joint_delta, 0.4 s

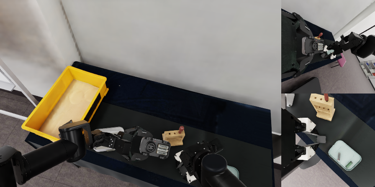R joints -41 -20 78 -61 -145 -1 -64, 431 -109 24, -4 1 -100, -73 -68 2, 47. L joints -28 38 -65 -65 4 -24 -26, 452 61 193, 29 -79 -53, -90 -5 -43, 76. Camera 179 20 1058, 51 17 -84, 31 -95 0

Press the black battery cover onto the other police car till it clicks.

R499485493465498487484454 L500500500500500500500460
